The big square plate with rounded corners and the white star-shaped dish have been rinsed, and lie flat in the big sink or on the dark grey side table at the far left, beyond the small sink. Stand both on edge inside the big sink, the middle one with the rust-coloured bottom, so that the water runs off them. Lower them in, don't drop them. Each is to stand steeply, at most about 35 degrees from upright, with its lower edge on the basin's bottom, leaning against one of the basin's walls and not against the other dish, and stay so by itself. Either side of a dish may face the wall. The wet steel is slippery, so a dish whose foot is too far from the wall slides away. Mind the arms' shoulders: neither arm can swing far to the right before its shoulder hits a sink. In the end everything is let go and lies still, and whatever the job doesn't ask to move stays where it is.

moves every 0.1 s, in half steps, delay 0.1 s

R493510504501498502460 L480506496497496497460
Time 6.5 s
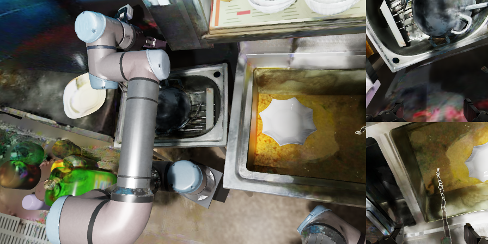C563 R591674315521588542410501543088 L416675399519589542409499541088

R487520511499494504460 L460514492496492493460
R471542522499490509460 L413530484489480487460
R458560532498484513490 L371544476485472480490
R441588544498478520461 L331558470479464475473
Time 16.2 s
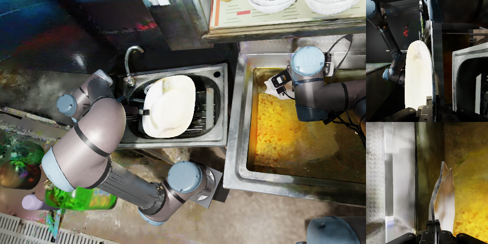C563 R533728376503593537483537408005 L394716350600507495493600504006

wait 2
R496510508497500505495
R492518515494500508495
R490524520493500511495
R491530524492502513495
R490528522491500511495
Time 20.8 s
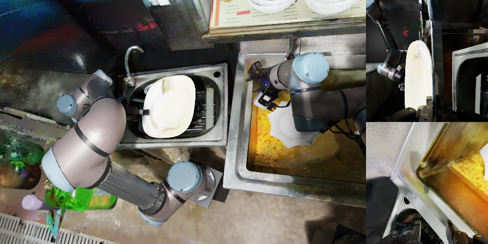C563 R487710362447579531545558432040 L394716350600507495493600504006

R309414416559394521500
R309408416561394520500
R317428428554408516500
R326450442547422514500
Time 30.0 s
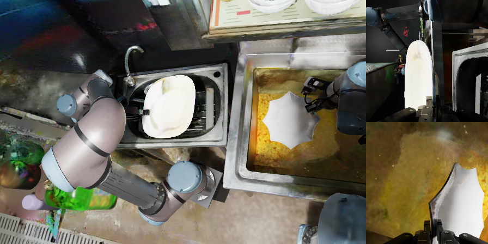C563 R545751352477597511412484456011 L394716350600507495493600504006

R449382575549404444490
R452402585543402444490
R452414593538400442490
R456428598532404443490
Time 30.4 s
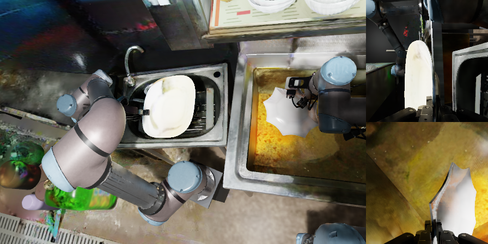C563 R539737361492597524436514424009 L394716350600507495493600504006

R457442602527410445491
R466460591519428456492
R474478582514444466493
R483488558510464478494
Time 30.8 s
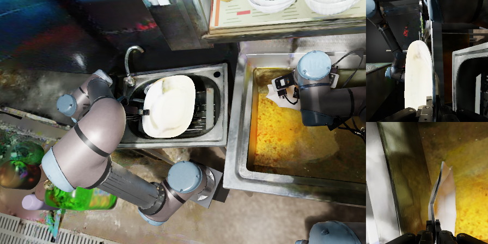C563 R534732372503594533471532410006 L394716350600507495493600504006

R491494538506478486494
R497494522504488492494
R500494513503494497494
R501494508
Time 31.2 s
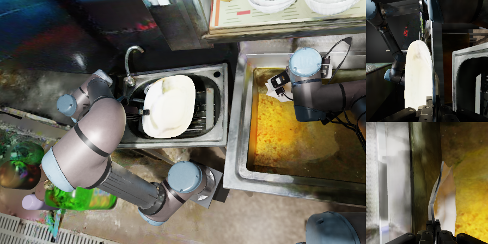C563 R533731376505593535481536408006 L394716350600507495493600504006

R500494506
R501496504
R501496502
hold
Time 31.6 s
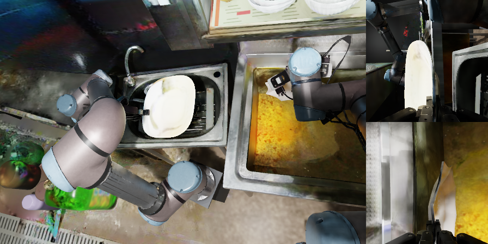C563 R533731377505593536482536409006 L394716350600507495493600504006

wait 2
R500504506499502504494
R498508513497500509494
R495512518495500512494
R494518521496500514494
R495520518495500512494
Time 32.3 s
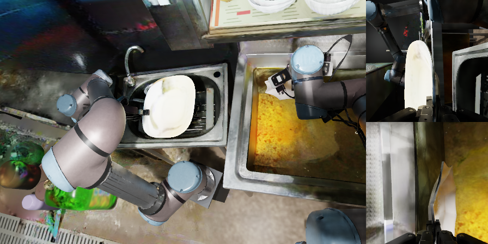C563 R533731379501593536481535408006 L394716350600507495493600504006

R497522516497500509494
R497520511498500507494
R499518509
R500514506
